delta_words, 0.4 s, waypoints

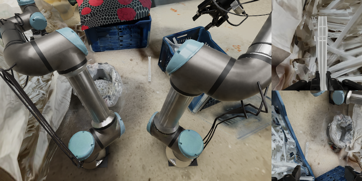R 307 477 667, -58 82 -1, -82 -58 -2, 88. L -579 756 797, -11 99 -3, -95 -12 -29, 15. Camera 934, 1 85 53, 100 -1 0

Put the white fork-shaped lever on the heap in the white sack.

R right 0 close 1 L left 39 down 38 near 7 ccw 2 tipleft 1 close 15
